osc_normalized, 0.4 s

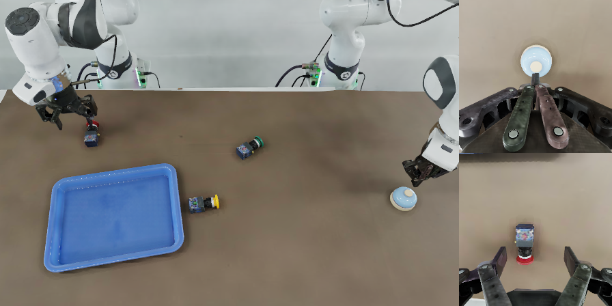R 370 -438 90, -3 0 -100, 15 -99 0, 80. L 560 472 92, -1 -1 -100, 6 -100 1, 0. Camera 1040 -18 874, -59 1 -81, 1 100 1

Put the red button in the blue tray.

[-0.072, 0.050, -0.216, 0.000, 0.000, 0.000, -0.81, 0.000, 0.000, 0.000, 0.000, 0.000, 0.000, 0.99]
